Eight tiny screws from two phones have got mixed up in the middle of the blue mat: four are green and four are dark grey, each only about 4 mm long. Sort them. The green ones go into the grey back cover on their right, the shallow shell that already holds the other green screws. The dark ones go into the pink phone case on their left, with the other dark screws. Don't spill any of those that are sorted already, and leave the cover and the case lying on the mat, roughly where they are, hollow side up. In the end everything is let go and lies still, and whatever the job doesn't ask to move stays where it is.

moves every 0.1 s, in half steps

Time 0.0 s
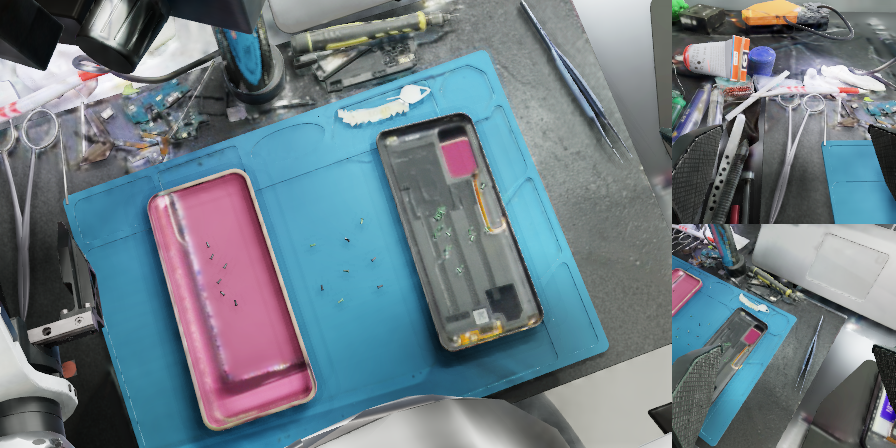C579 R549639300435558550563505577083e582632241 L446667283472536589595497531082e478654200

R487508499500494494500
R476516496498488488500
R459528494498478478500
R448538494497472471500
R435548490498464464500
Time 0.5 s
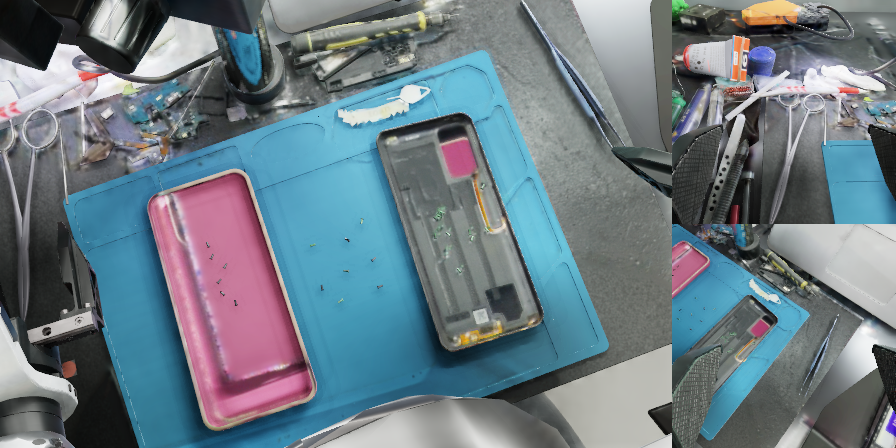C579 R543643300437565542555500584083e583630245 L446667283472536589595497531082e478654200

R426554486495462461500
R419562477494458456500
R416568472492456451500e475470617
R417576459489454450500e444480633
R420584447486452446500
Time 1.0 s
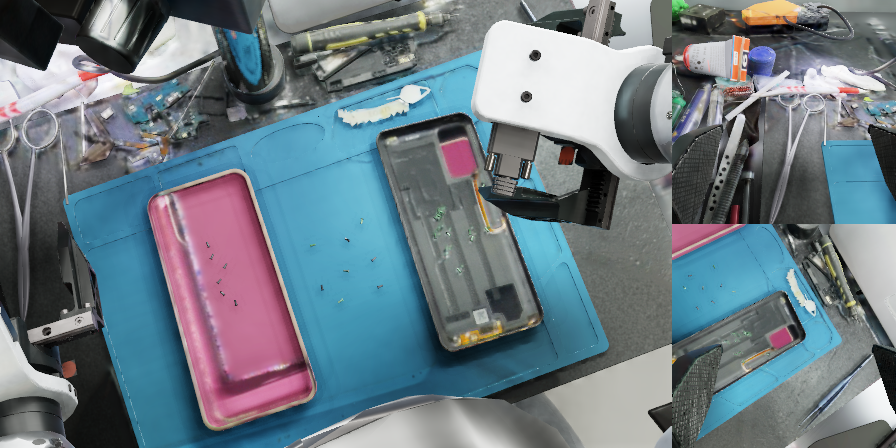C579 R523653298449582524522485596083e578625269 L446667283472536589595497531082e478654200

R426590439485454444500
R436594425480454440500
R445590419479458441500
R453582426485460444500
R459568442490466450500
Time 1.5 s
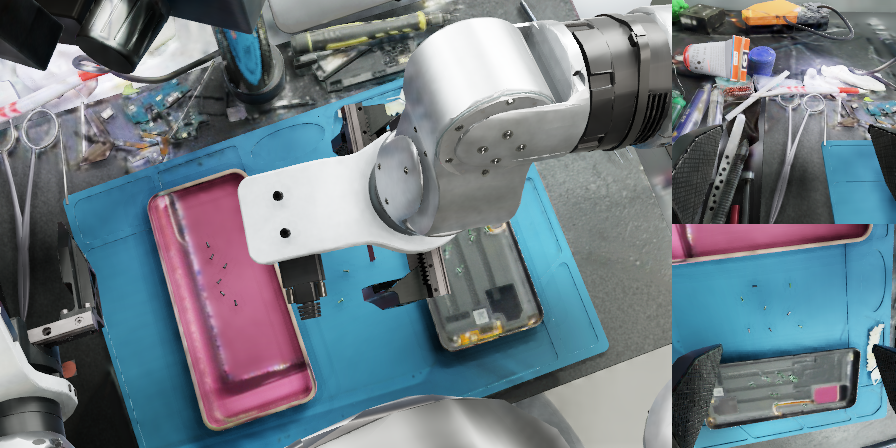C579 R502671284480598504478492597083e546621292 L446667283472536589595497531082e478654200

R461554458496470457500
R467542469498478469500
R471530486501482477500
R483514499503490488500e458482496
R488502508506496496500e478482500
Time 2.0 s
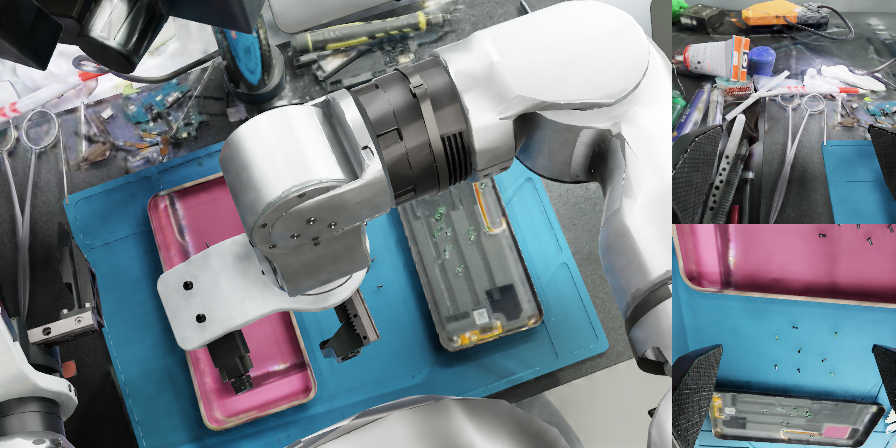C579 R496679277501600500462501593083e527620291 L446667283472536589595497531082e478654200

R494496508
R495494502
R491492501
R491492501
R493494501
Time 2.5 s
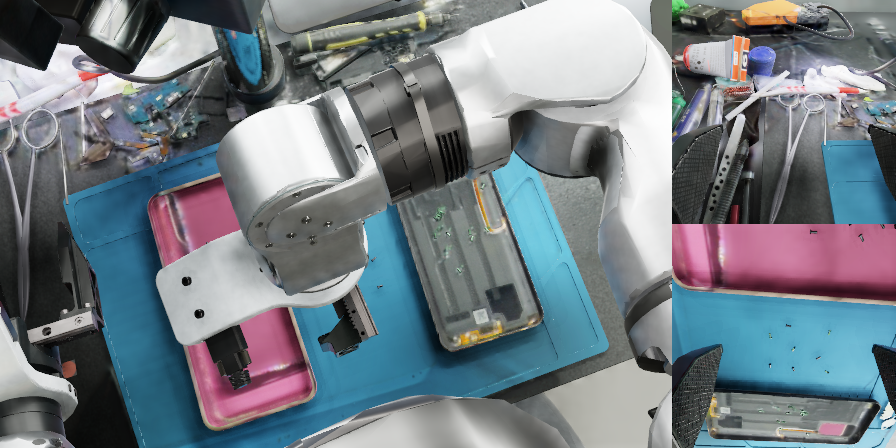C579 R496679278501600501463499593083e527619292 L446667283472536589595497531082e478654200

R494496498
R496496500
hold
hold
hold
hold
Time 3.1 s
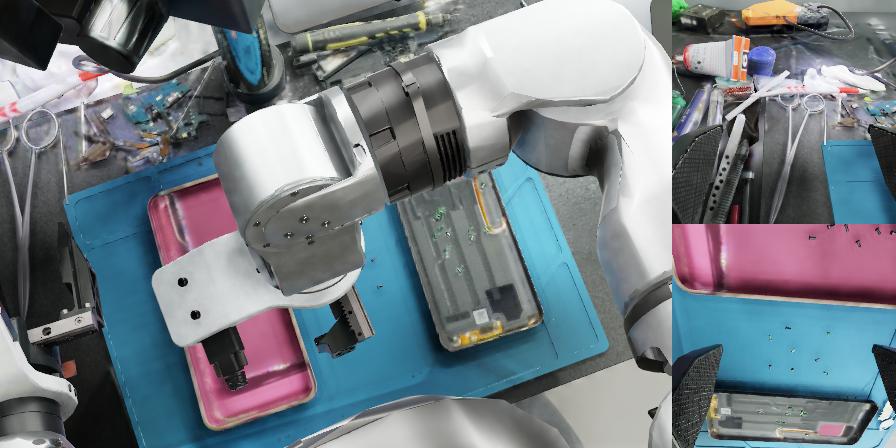C579 R496678278500600501463499593083e527619292 L446667283472536589595497531082e478654200

R502504501500496500460
R504508500500492500460
R507516503502486501460
R509520504502482501461e501476507
R507522503502482501474e498474506
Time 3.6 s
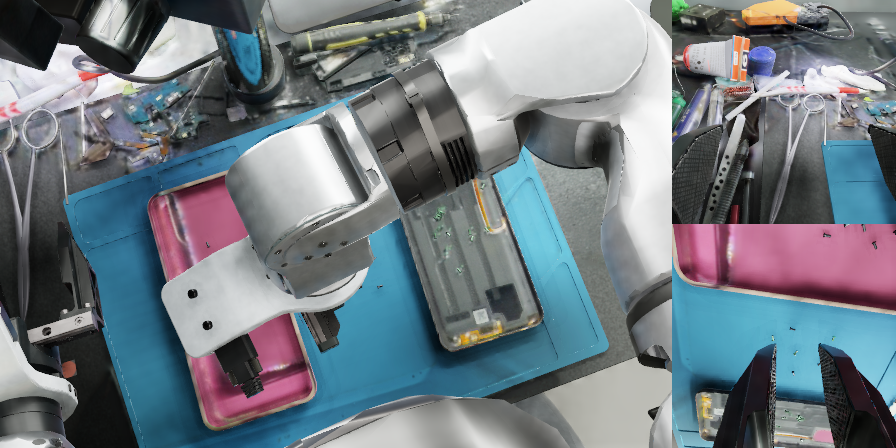C579 R497680278500600500455500589017e527617292 L446667283472536589595497531082e478654200

R508526501500484500489
R509526499498490499500
R503518503
R502510505
R501506503
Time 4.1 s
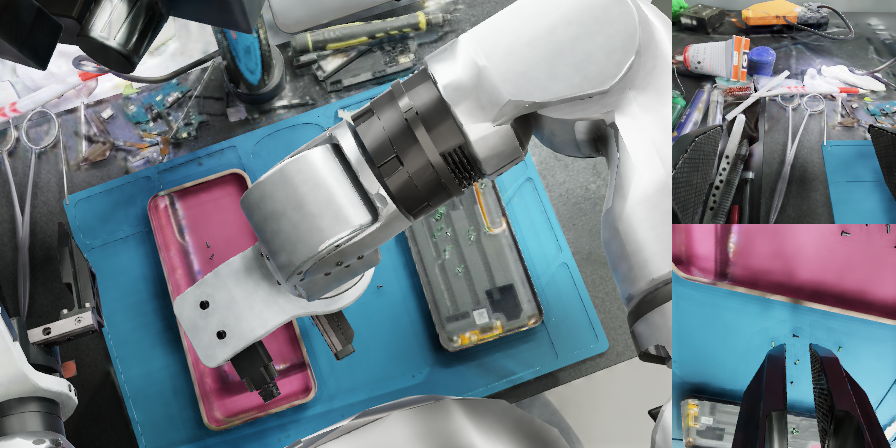C579 R497683277500600500450500586011e527615293 L446667283472536589595497531082e478654200

R502506501
R504506502
R502504501
R501504503
R501504503
hold
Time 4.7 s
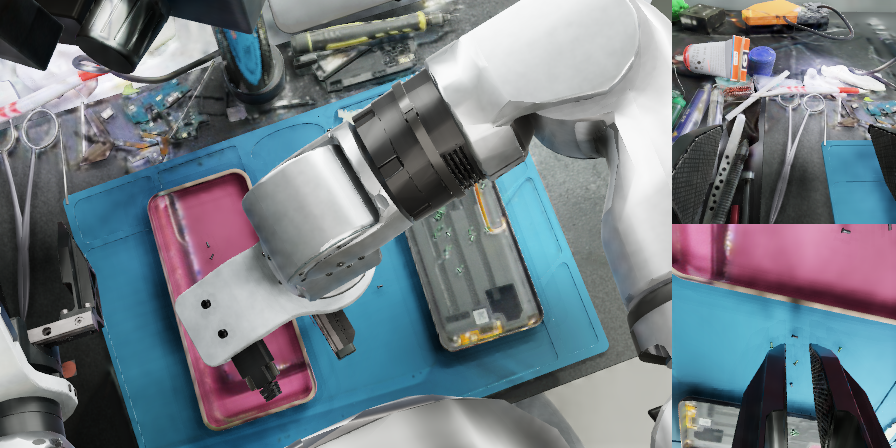C579 R498684278500600500450500586011e527616292 L446667283472536589595497531082e478654200

hold
hold
hold
R500508500
R500516500
R500518500
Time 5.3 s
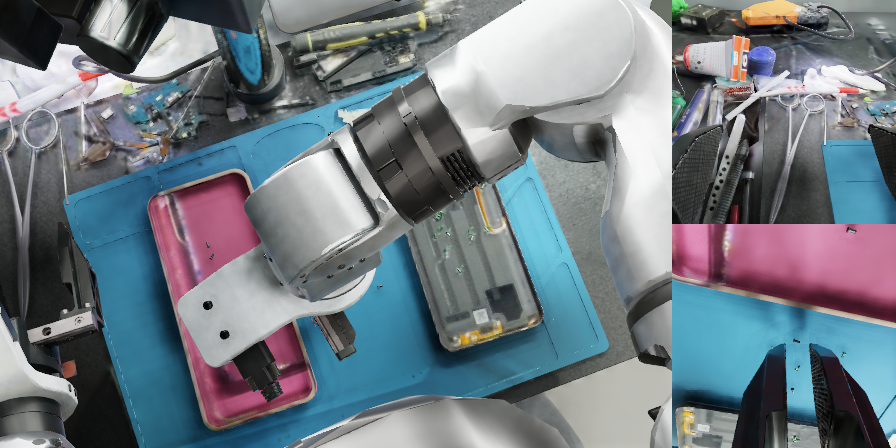C579 R498686278500600500450500587011e527617292 L446667283472536589595497531082e478654200

R499512502
R499506502
hold
R500506500
R501508498
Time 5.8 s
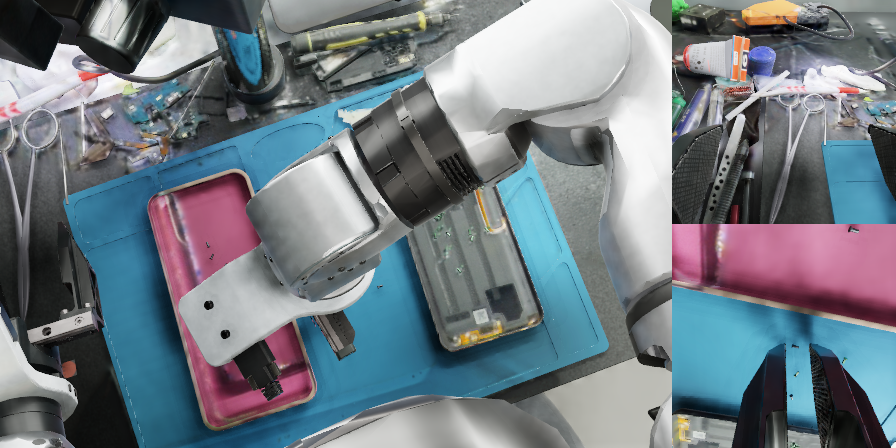C579 R498687278500600500450500587011e527617292 L446667283472536589595497531082e478654200

R500508500e494494500
R502506496e494494500
R502506496
R502506496
R502506496
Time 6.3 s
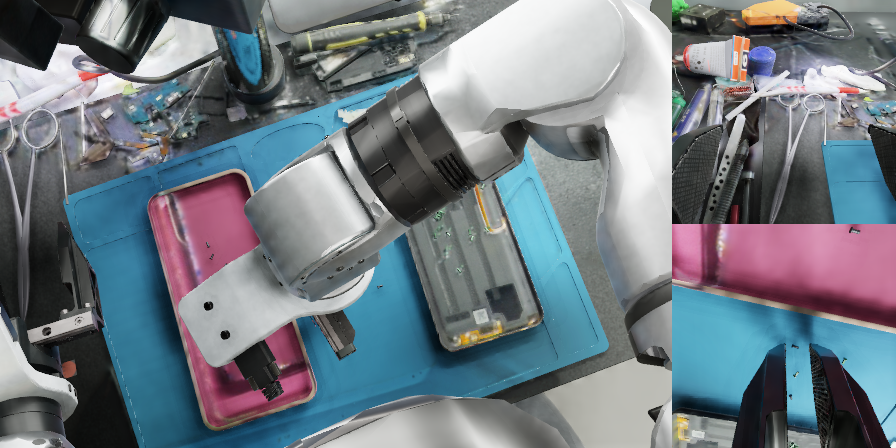C579 R498687278500600500449500586011e526616292 L446667283472536589595497531082e478654200

R501506498
R501506498
R501506498
R502506496
R502506496
R502506496
R502506496
R501506498
R501506498500500500495
R502506496500500500495
R501506498502500501495
R499506502504500502495
R498506504
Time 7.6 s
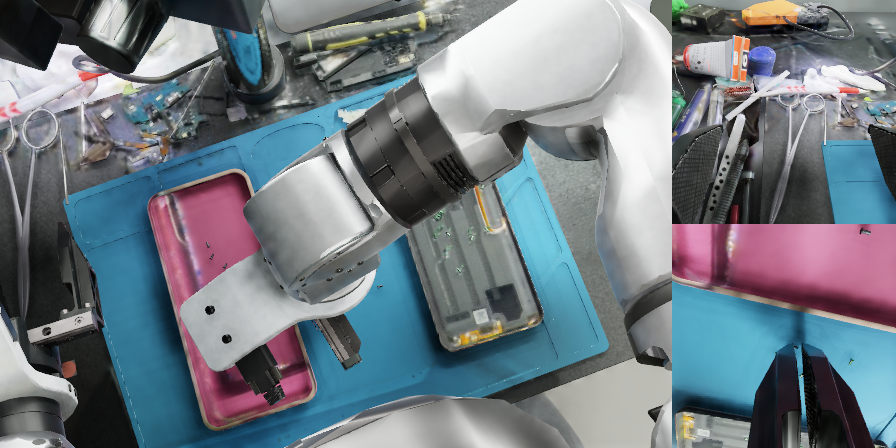C579 R498687277501600499449502586003e526616292 L446667283472536589595497531082e478654200

R498506504
R498506504
R498490504501502503508
R498472504
R503474499
R500482496
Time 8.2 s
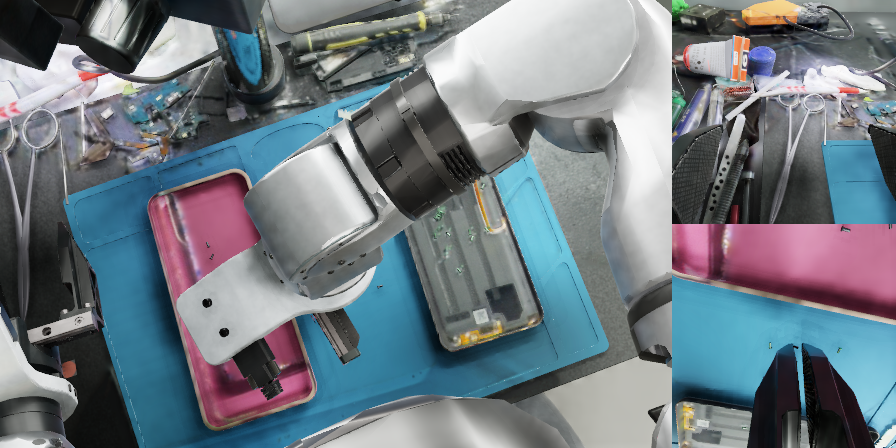C579 R498684278500600500450500586003e526614293 L446667283472536589595497531082e478654200

R501494498
R500496500
R499496502
R500496500
hold
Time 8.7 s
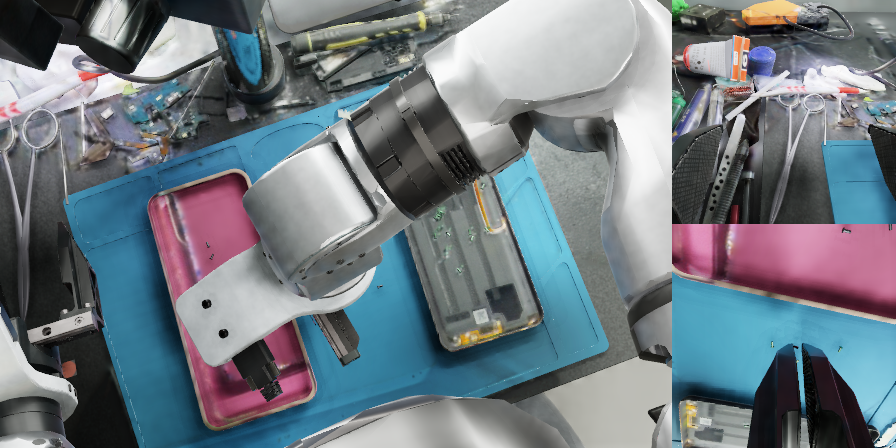C579 R498684278500600500450500586003e526614293 L446667283472536589595497531082e478654200

hold
hold
hold
R485490500498500504500
R470482498497500507500
R451488493492500514500
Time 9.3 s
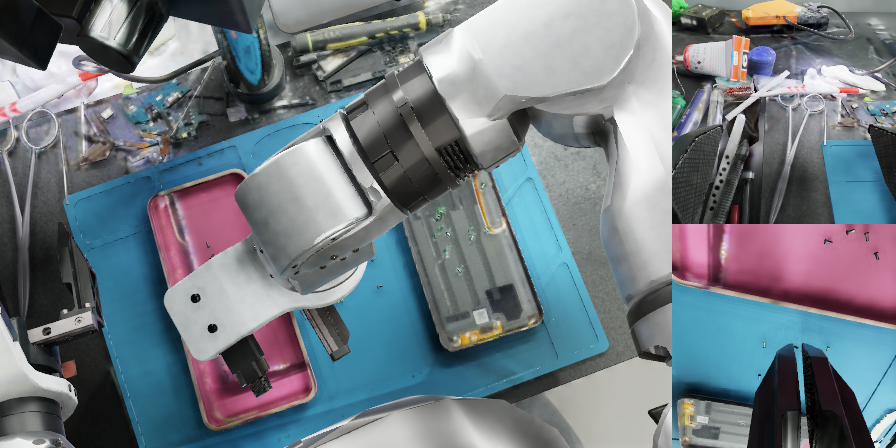C579 R495682278497600499450500587003e526613293 L446667283472536589595497531082e478654200

R438496487488500519500
R444512494491498516500
R455522499495500513500
R476524501499500508500
R488522502
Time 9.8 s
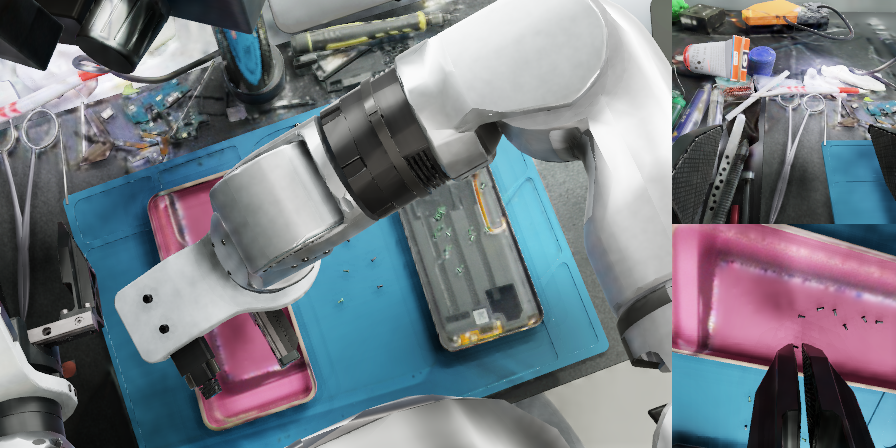C579 R486684276488599493451500587003e523615292 L446667283472536589595497531082e478654200

R496514500501498503514
R496508500500498500508
R498506499
R500504500
hold
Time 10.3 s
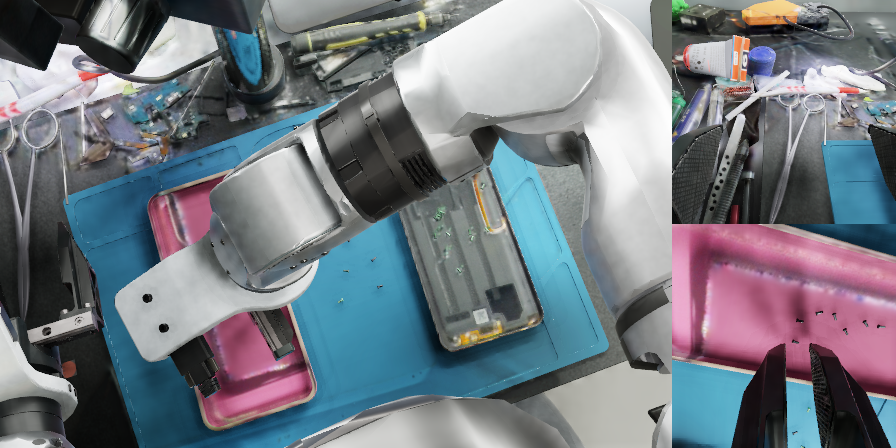C579 R486685276489599493451500587012e523615291 L446667283472536589595497531082e478654200

hold
hold
hold
hold
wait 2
R504486502
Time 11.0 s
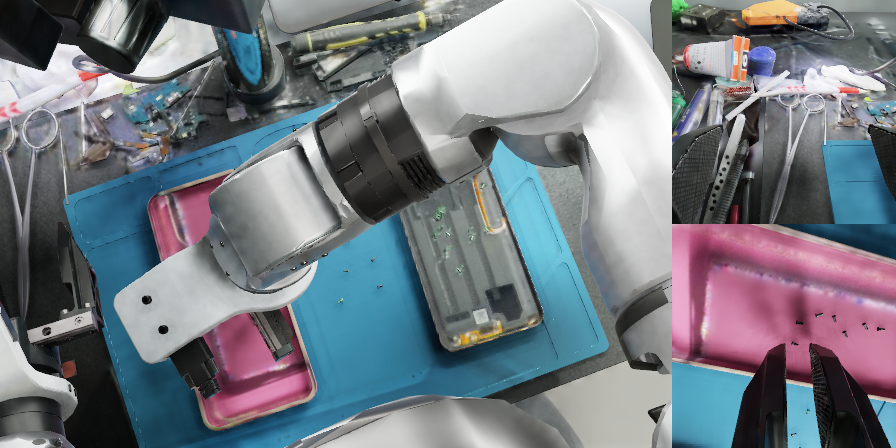C579 R486685276488599493450500587012e523615291 L446667283472536589595497531082e478654200

R507472505
R538470523506500492500
R569476537508500486500
R585498544510500482500
R586516543508500482500
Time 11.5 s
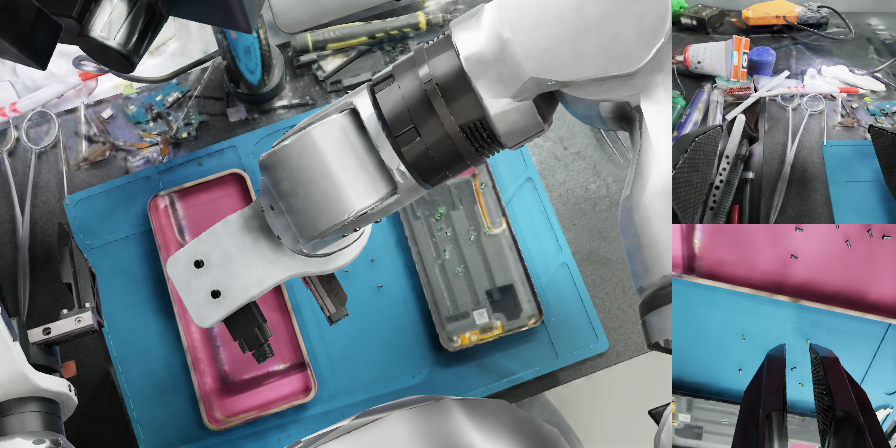C579 R495681282494600497450500587012e529611294 L446667283472536589595497531082e478654200

R552524531507498488500
R528524516503498493500
R508514506
R503506503e504512500
Re504510500
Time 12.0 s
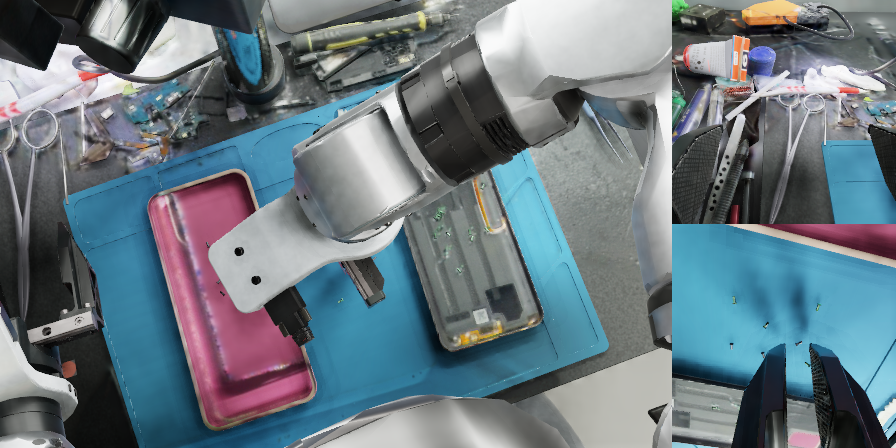C579 R502686286500600500449500586012e532612294 L446667283472536589595497531082e478654200

hold
R498498504
hold
hold
R501504503
R501508503
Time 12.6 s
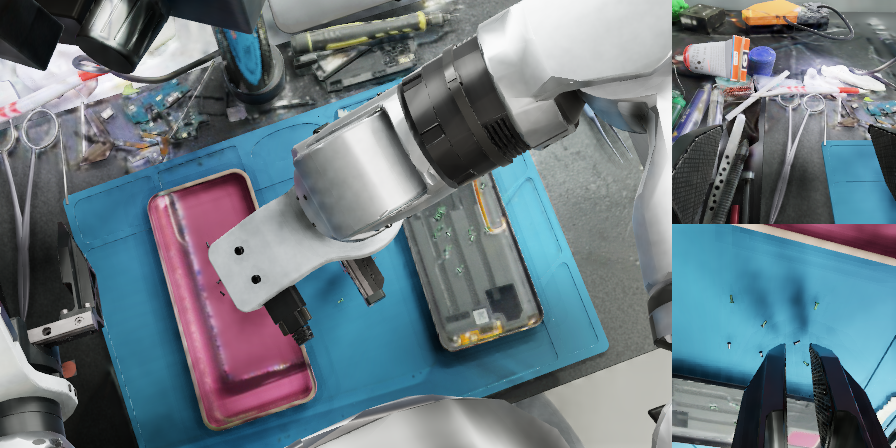C579 R502686286500600500449500586012e532613294 L446667283472536589595497531082e478654200

R499508502
R500508500
R500506500
hold
hold
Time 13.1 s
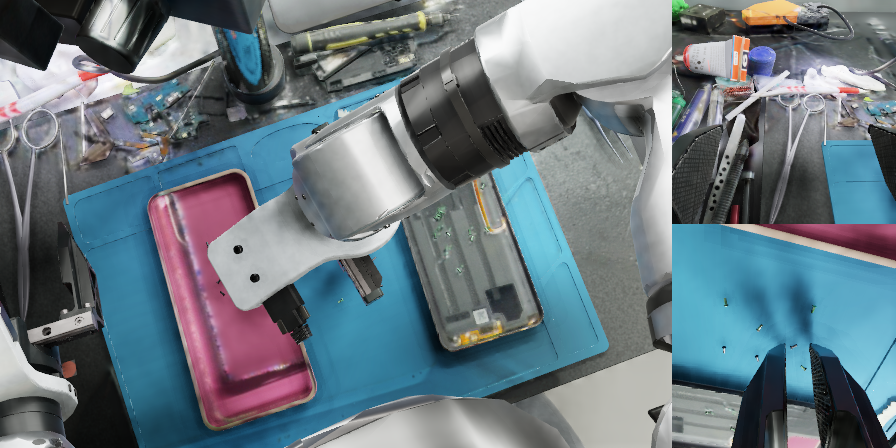C579 R502686286500600501449500586012e532613294 L446667283472536589595497531082e478654200

hold
R503504499
R503508499
R500506500500500500495
R501506498500500500495
R500506500502500501495
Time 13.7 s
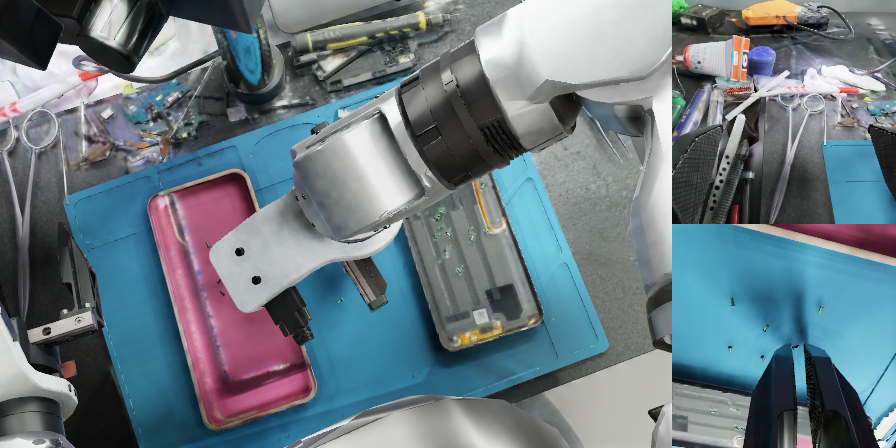C579 R502687286501600499449501586005e532613294 L446667283472536589595497531082e478654200

R499506502502500501495
R499506502
R501506503
R501506503
R499488502501500503508
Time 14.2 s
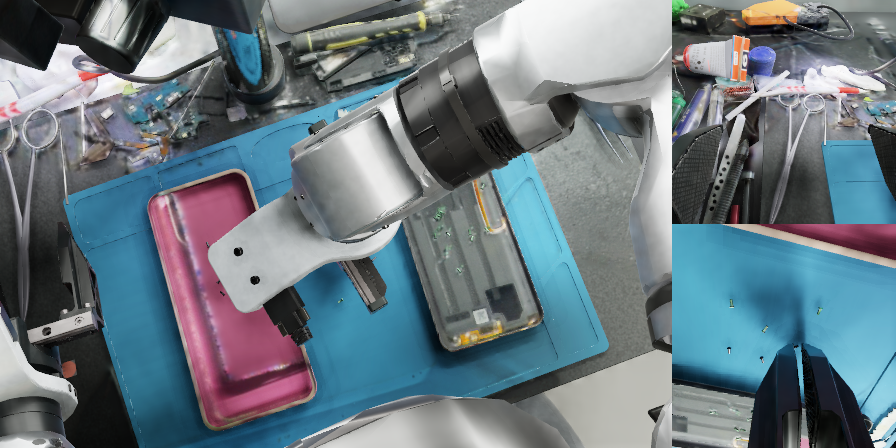C579 R502687286501600499449501586003e532613294 L446667283472536589595497531082e478654200

R499472502
R502474501
R502484496
R501494498
R502496501
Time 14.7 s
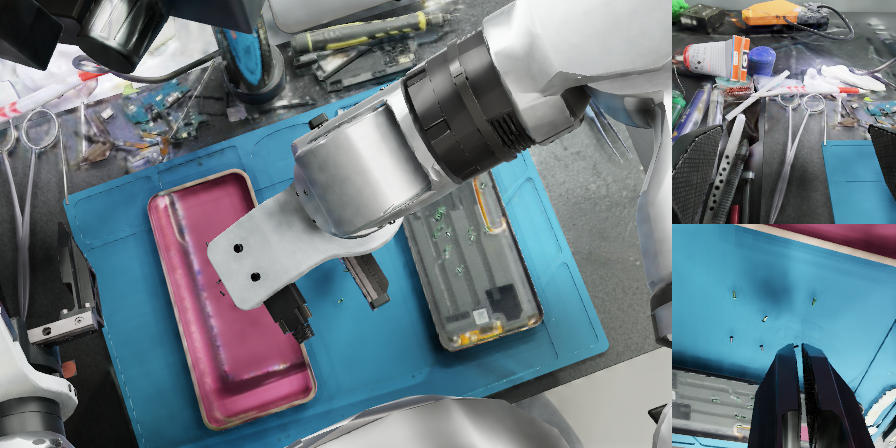C579 R502684286500600500449500586003e533611295 L446667283472536589595497531082e478654200

R501496503
hold
hold
hold
hold
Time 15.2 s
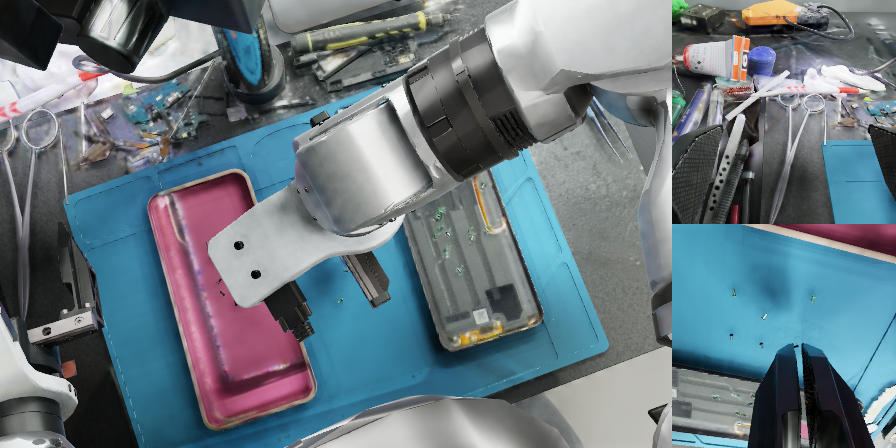C579 R502683286500600500450500586003e532611295 L446667283472536589595497531082e478654200

hold
R478492491498500504500
R458484480497500507500
R431486469493500512500
R415494460490502518500
R425510467491502516500
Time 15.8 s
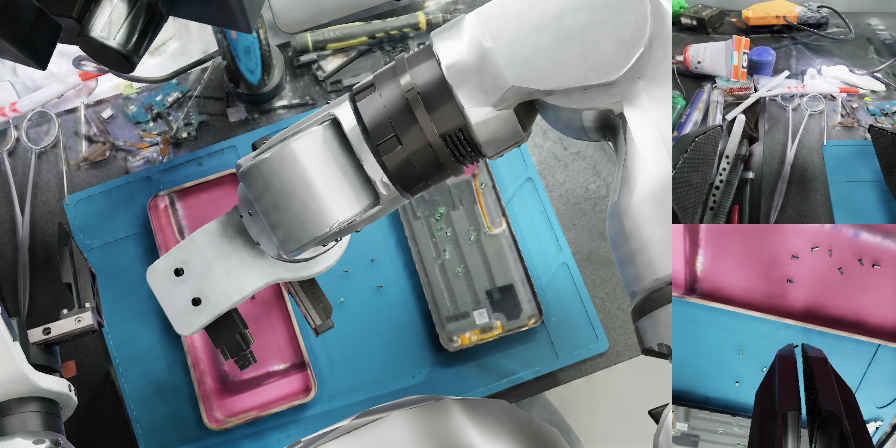C579 R490682280492600496449500586003e527613293 L446667283472536589595497531082e478654200

R444522479493504512500
R470524490495502507500
R484522498
R496514500501498503514
R498508499500498500508
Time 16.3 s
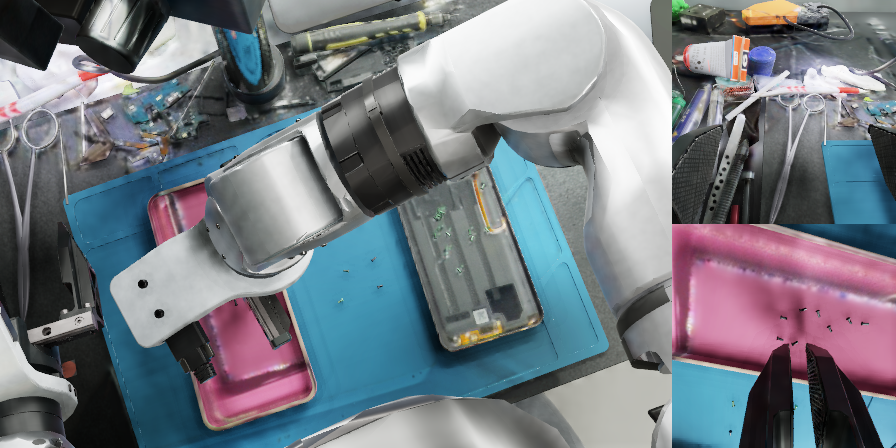C579 R485685278488599493450500587007e523616291 L446667283472536589595497531082e478654200

R498504499
hold
hold
R497502497
hold
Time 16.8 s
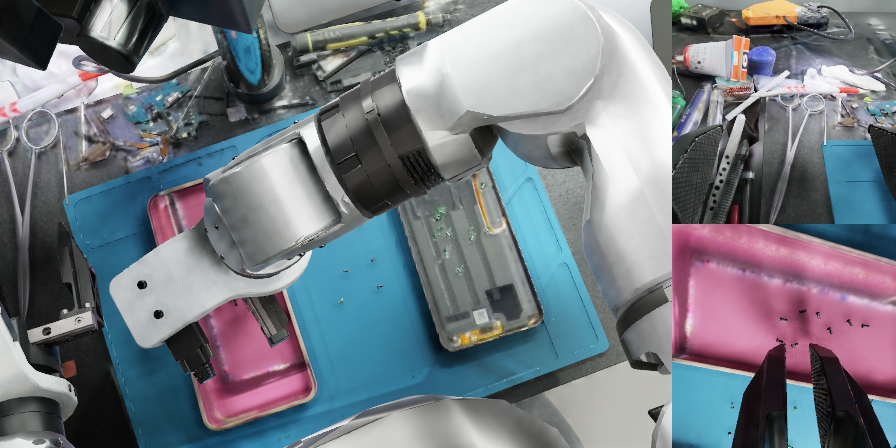C579 R485685278488599493450500587011e523616291 L446667283472536589595497531082e478654200

hold
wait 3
R507486499
R511470500
R555468499506500492500
R593476495508500486500
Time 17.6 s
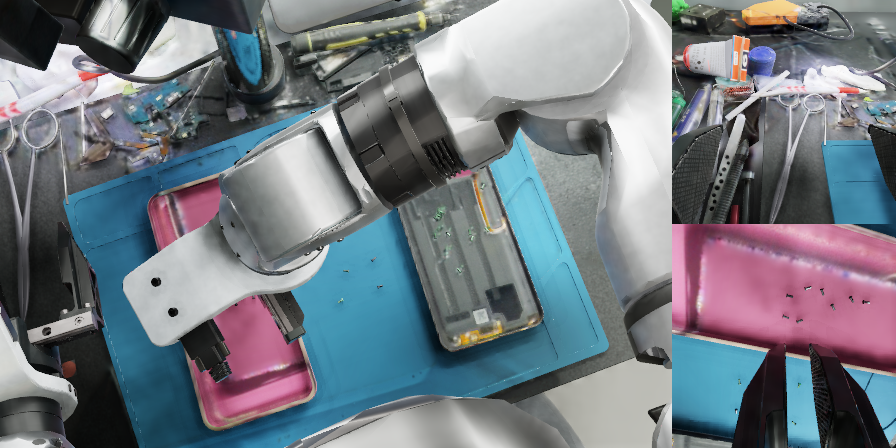C579 R490682279490599496450499587011e526614293 L446667283472536589595497531082e478654200

R615498490510500482500
R613514489508498482500
R572520489505498487500
R539520495503498493500
R515514495
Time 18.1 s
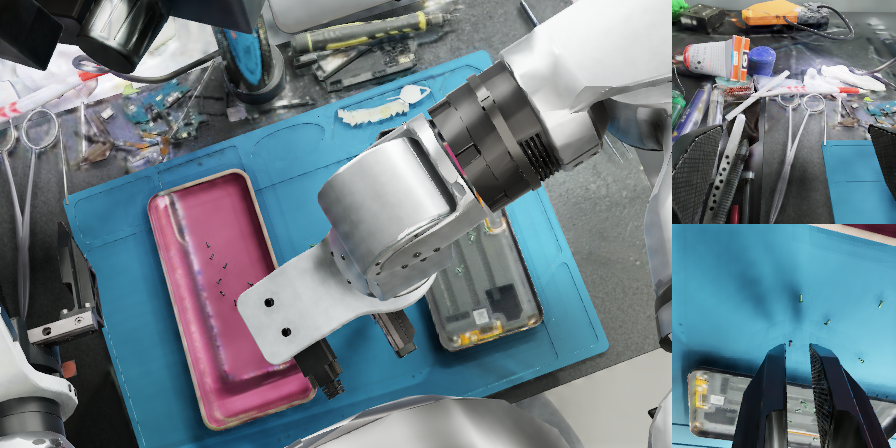C579 R507685278500600500450499587011e535617294 L446667283472536589595497531082e478654200

R508506497
hold
hold
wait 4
R503506499
R500508500
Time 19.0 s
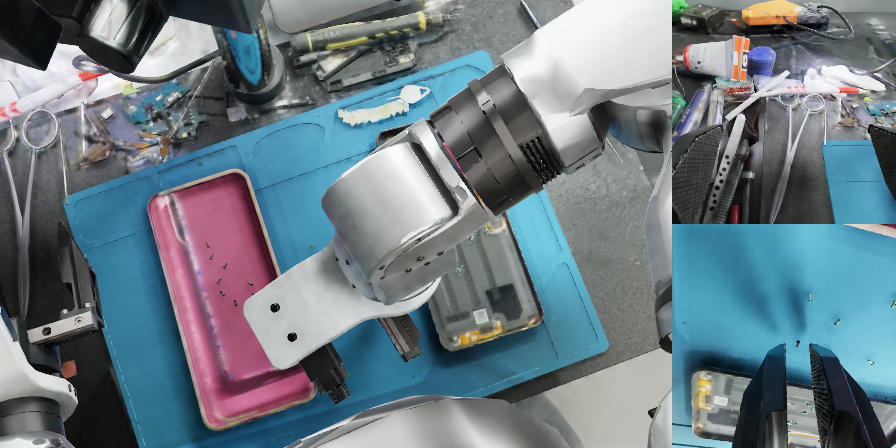C579 R508686277500600500450500586011e536617294 L446667283472536589595497531082e478654200

R499508502
R497506503
R498504499
hold
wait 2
R498504499
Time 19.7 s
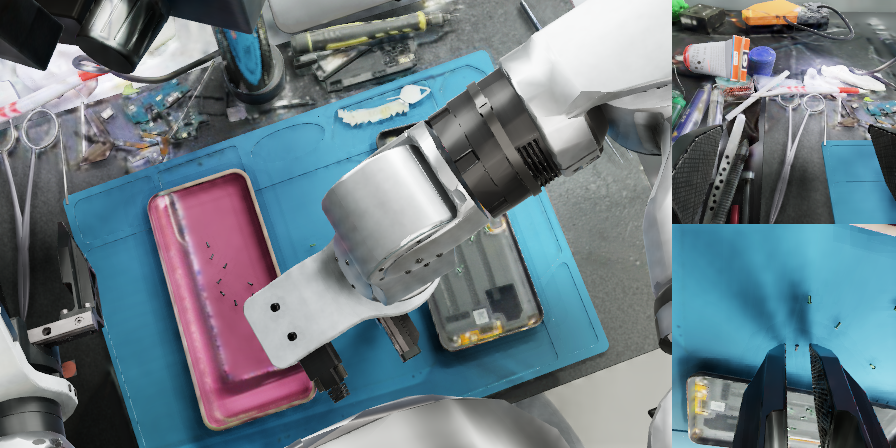C579 R507687278500600500450500586011e536618294 L446667283472536589595497531082e478654200

R499508502
R499506502500500500495e495492502
R500506500500500500495e495492502
R500504500500502500495
R499504502502502501495
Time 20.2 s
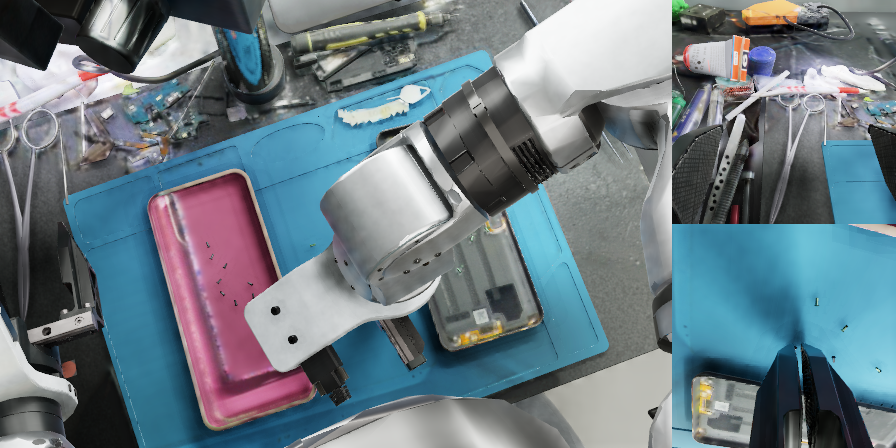C579 R508687277501600499449502586001e535616294 L446667283472536589595497531082e478654200

R498504504
R498504506
R498506506
R498506506504500502508
R498488506
R498472506
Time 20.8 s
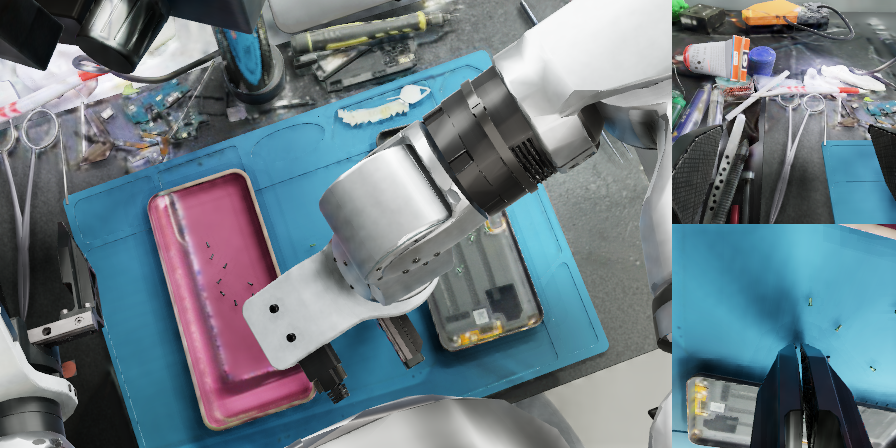C579 R507686278500600501449499586001e535616294 L446667283472536589595497531082e478654200

R501474503
R501484498
R501494498
R499496502
R499496502
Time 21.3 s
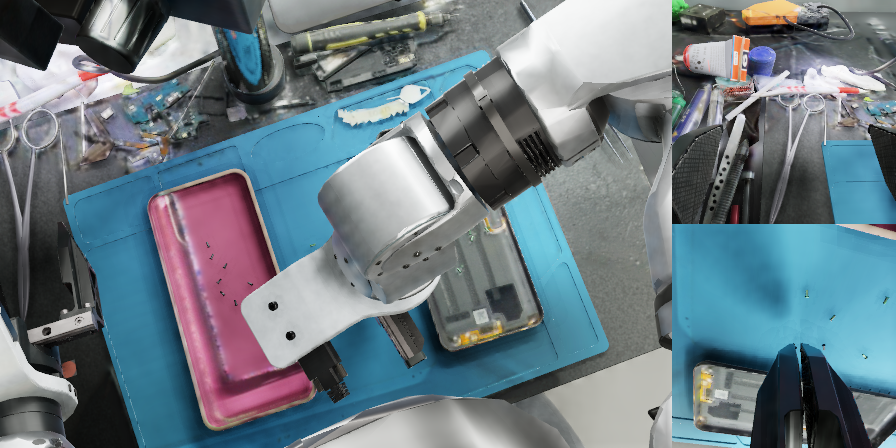C579 R507684278500600501449499586001e535615294 L446667283472536589595497531082e478654200

R499496502
hold
hold
hold
hold
R476492496496500505500
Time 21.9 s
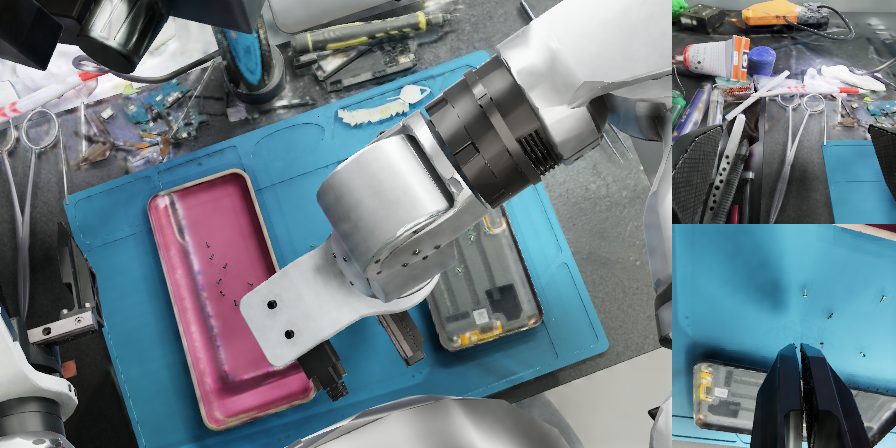C579 R507683278500600501449499586001e534614294 L446667283472536589595497531082e478654200

R450484490494500508500
R415488486492502514500
R394494479489502517500
R408510486491502516500
R429522499496502516500
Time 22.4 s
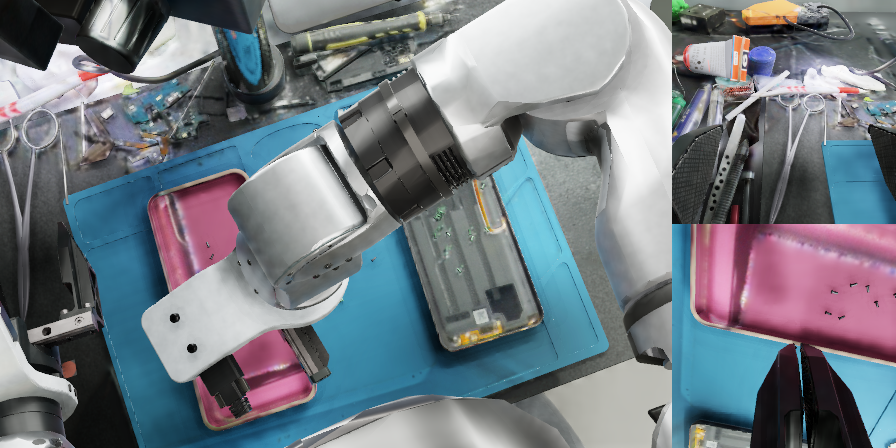C579 R490682274491599494449501586001e525615292 L446667283472536589595497531082e478654200

R462524503499502508500
R481522503
R492514503501500503514
R497508503501500503510
R497504501501500503505
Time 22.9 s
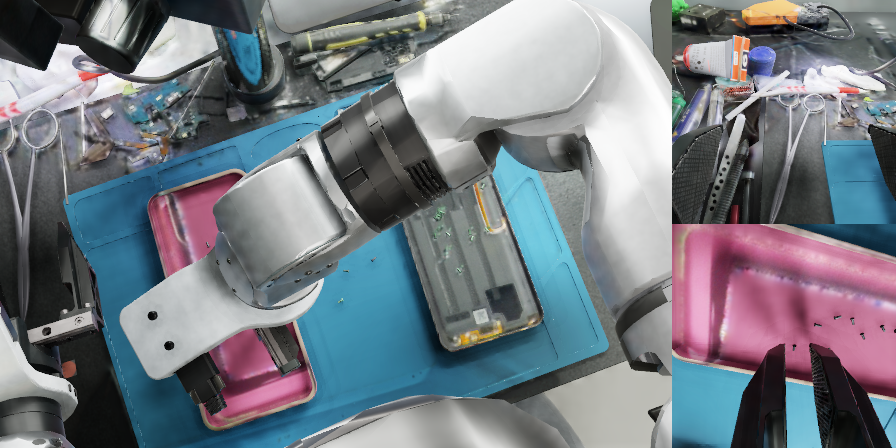C579 R487685274488599493450500587012e523617291 L446667283472536589595497531082e478654200

hold
hold
hold
hold
hold
hold
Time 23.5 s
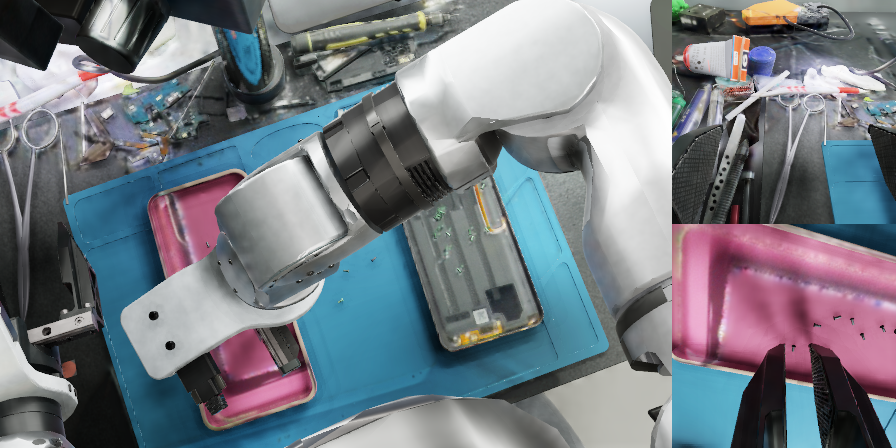C579 R487686274488599493450500587012e523617291 L446667283472536589595497531082e478654200

hold
R504484502
R509470504501500498500
R547468517504500491500
R584478527505498483500
R603500534508498480500
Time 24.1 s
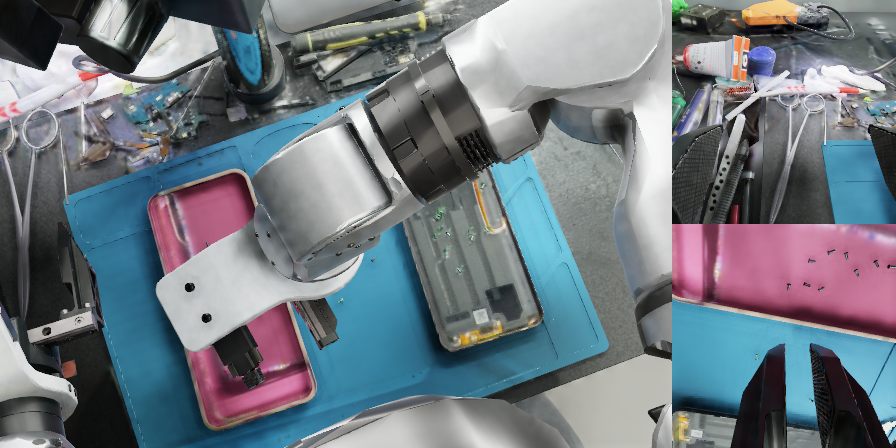C579 R493681279491600497451498587012e528613293 L446667283472536589595497531082e478654200

R601516529508496482500
R564524518505496487500
R532524507500496494500
R510516498
R505508498
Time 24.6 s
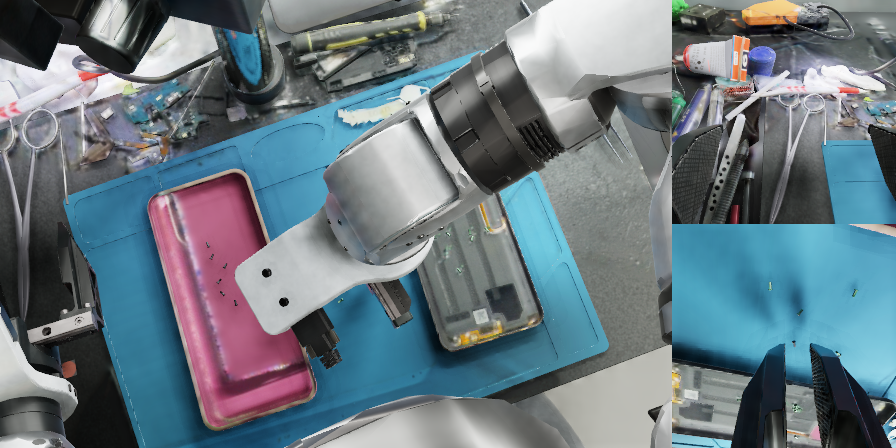C579 R506685283499600500449499586012e535613295 L446667283472536589595497531082e478654200

R504504500
R504502500
R504502500
R504502500
hold
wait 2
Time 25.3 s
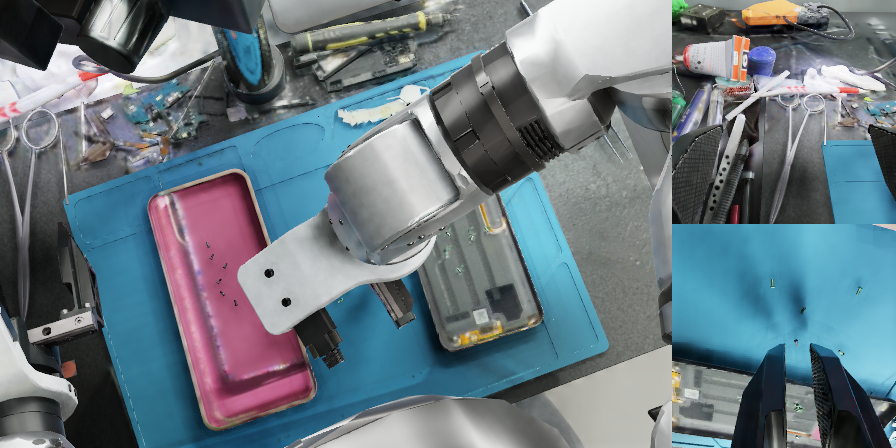C579 R506685283500600500449500586012e535613295 L446667283472536589595497531082e478654200

hold
R500504500
R498508499
R498508499
R497506497
R499504497
hold
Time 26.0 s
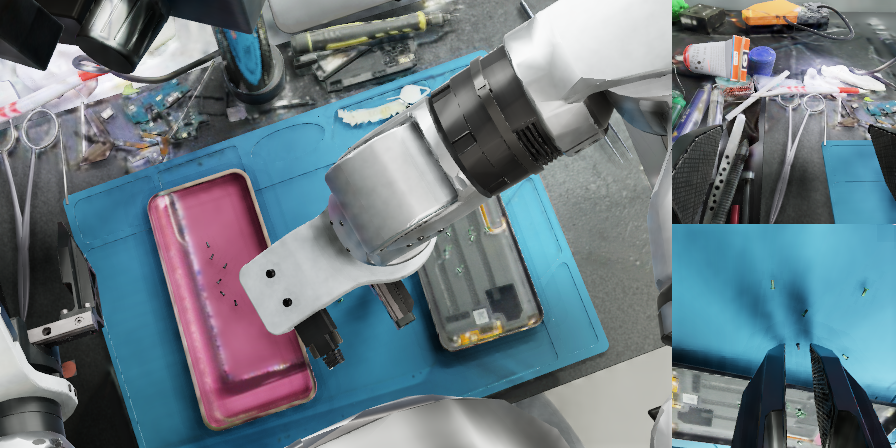C579 R507687282500600500450500587012e535614295 L446667283472536589595497531082e478654200

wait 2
R498504499
R498506499
R498506499500500500495
R498506499500500500495
R498506499502500501495
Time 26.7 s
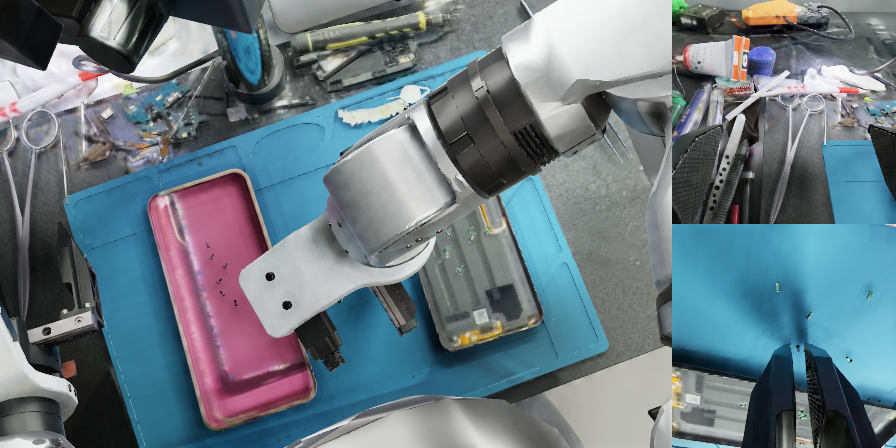C579 R507687282501600498449502586005e535614295 L446667283472536589595497531082e478654200

R497504501504500502495
R497504503
hold
hold
hold
R502486501500500500508
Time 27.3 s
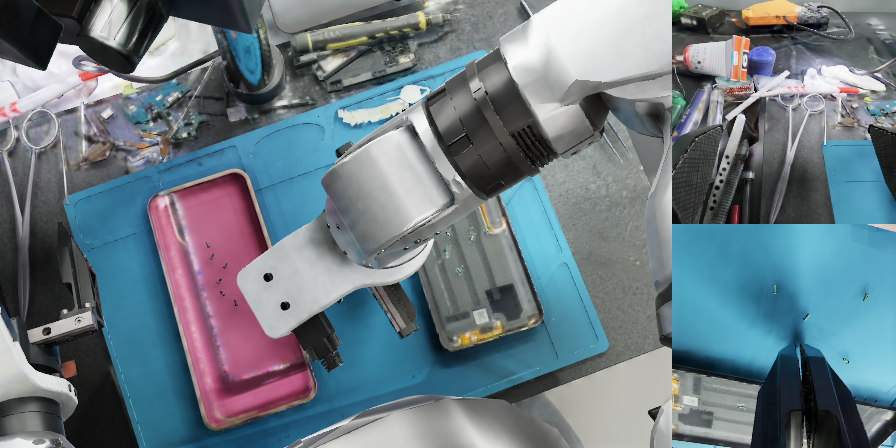C579 R506687282500600500449500586001e535614295 L446667283472536589595497531082e478654200

R502470501
R503472497
R500486494
R502496496
hold
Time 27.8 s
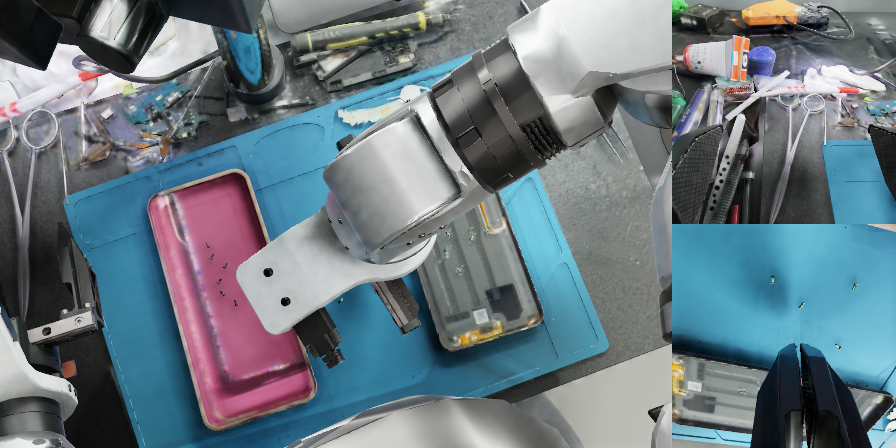C579 R506684283500600500449500586001e536612295 L446667283472536589595497531082e478654200

hold
R500496500
hold
hold
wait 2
R473492497498500504500
